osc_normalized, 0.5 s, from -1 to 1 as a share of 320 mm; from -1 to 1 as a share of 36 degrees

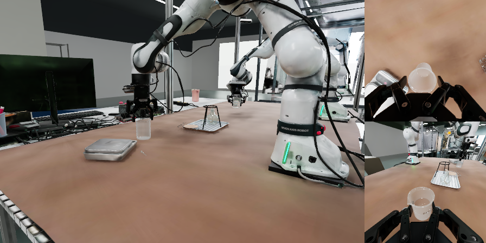R 498 -152 100, -38 80 -47, 90 43 1, 53. L 652 601 86, 1 0 -100, -35 -94 0, 88. Camera -121 1322 310, 58 -78 -21, -80 -60 0

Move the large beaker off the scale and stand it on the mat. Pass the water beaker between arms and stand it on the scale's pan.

[-0.021, 0.297, 0.144, -0.003, 0.007, -0.105, 0.69, -0.129, -0.293, 0.200, -0.129, -0.108, -0.384, -1.00]
